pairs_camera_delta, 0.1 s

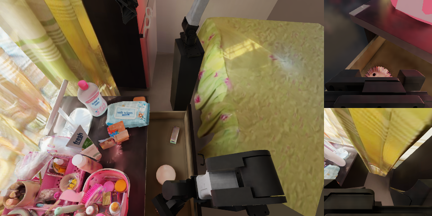R -167 -412 773, -71 47 53, -22 -86 46, 74. L 20 396 713, -56 68 46, -57 -73 38, 35. Camera 714, 0 -47 -88

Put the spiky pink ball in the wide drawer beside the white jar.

R: position x=+0 y=+0 z=+0 rotation rx=+0.0 ry=+0.1 rz=+0.0 | L: position x=-6 y=-2 z=-4 rotation rx=+0.1 ry=-1.8 rz=+1.0 grip=-10
